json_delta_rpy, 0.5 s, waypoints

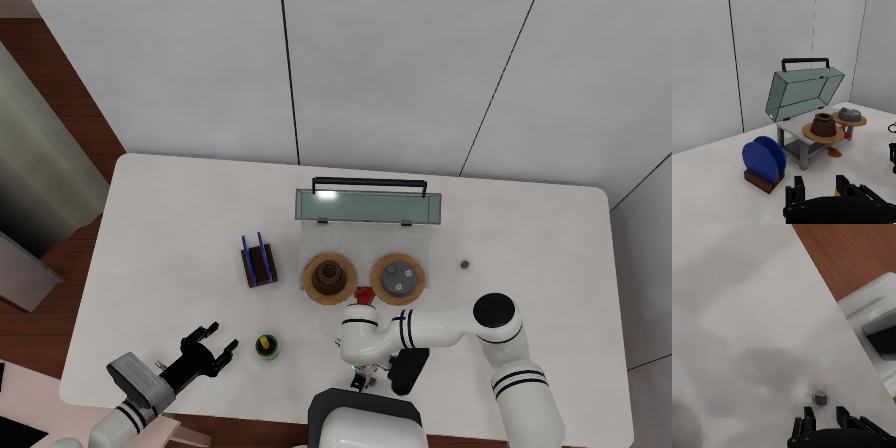R 229 -43 41, -5 -10 -99, -87 50 0, 32. L 279 239 163, 71 -59 -38, -64 -77 0, 44. Camera 35 32 1284, 39 -1 -92, 0 -100 1

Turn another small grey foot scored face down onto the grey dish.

{"right": {"position": {"x": -4.5, "y": -2.4, "z": -25.8}, "rotation": {"roll": -0.5, "pitch": 0.2, "yaw": 0.7}}, "left": {"position": {"x": 0.0, "y": -0.2, "z": 0.0}, "rotation": {"roll": 0.1, "pitch": 0.0, "yaw": 0.0}, "grip": 0.72}}
